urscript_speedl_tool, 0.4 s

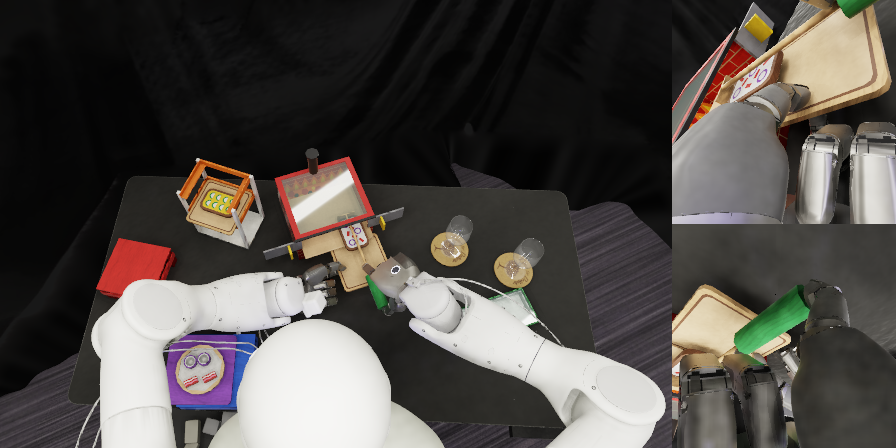R 97 1070 384, -2 99 14, 33 14 -93, 80, tips -59 -53 202, -59 -148 199, -28 -76 99, -8 -78 93, 10 -84 81. L 9 1107 455, 89 7 45, -6 100 -5, 4, tips -38 93 193, -37 104 193, -19 77 101, 2 79 94, 20 86 84. Camera 1165, -1 89 46, 100 1 0

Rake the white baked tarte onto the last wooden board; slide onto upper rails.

speedl(in_tool([-0.002, 0.112, -0.015, 0.00, 0.00, 0.00]), a=5) # right
rq_move(157) # right
set_thumb([0.000, 0.000, 0.000]) # right
set_index([0.000, 0.000, 0.000]) # right
set_middle([0.000, 0.000, 0.000]) # right
set_ring([0.000, 0.000, 0.000]) # right
set_little([0.000, 0.000, 0.000]) # right
speedl(in_tool([0.000, 0.000, 0.000, 0.00, 0.00, 0.00]), a=5) # left
rq_move(255) # left
set_thumb([0.000, 0.000, 0.000]) # left
set_index([0.000, 0.000, 0.000]) # left
set_middle([0.000, 0.000, 0.000]) # left
set_ring([0.000, 0.000, 0.000]) # left
set_little([0.000, 0.000, 0.000]) # left
